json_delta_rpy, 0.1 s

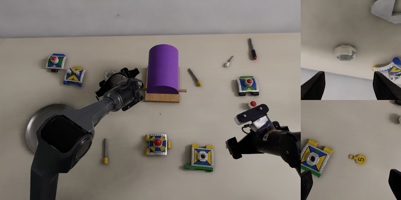R 219 -252 173, 35 13 -93, 36 -93 0, 99. L 469 161 73, 58 37 -72, -56 83 -3, 61. Camera 10 -1 872, 43 3 -90, 1 -100 -3

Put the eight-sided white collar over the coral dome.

{"right": {"grip": 1.00}, "left": {"position": {"x": 2.1, "y": -0.1, "z": -1.9}, "rotation": {"roll": 0.2, "pitch": 0.0, "yaw": -0.2}, "grip": 0.62}}
